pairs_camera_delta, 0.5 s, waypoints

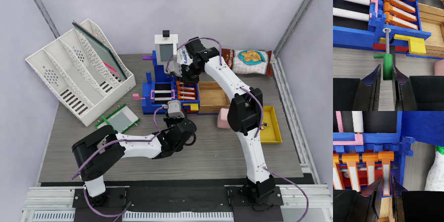R 89 -131 1042, -45 27 85, -3 -96 29, 12. L 58 27 964, 9 -65 75, 96 -15 -25, 15. Camera 964, -2 -49 -87

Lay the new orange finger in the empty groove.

R: position x=+1 y=+2 z=+6 rotation rx=-0.7 ry=+0.1 rz=+0.4 grip=+12 | L: position x=+0 y=+1 z=+0 rotation rx=-0.1 ry=+0.0 rz=-0.1 grip=-15
